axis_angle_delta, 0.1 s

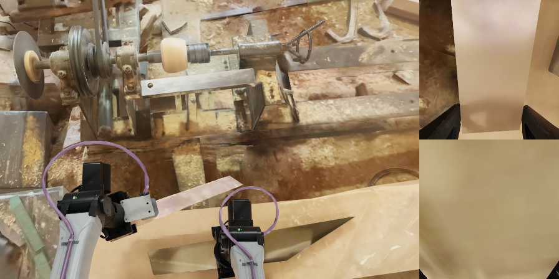R 119 -113 37, -5 24 -97, -100 -6 3, 75. L 216 118 123, 3 -18 -98, -97 -25 2, 49. Camera 80 -78 1011, 36 -3 -93, -7 -100 0

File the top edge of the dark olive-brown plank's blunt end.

right position: 1.8 -2.9 2.1; rotation: 0.78 -0.51 -0.35 2.7; gripper: 3.4
left position: -0.2 -0.4 0.1; rotation: -1.00 -0.06 -0.06 1.8; gripper: 0.7
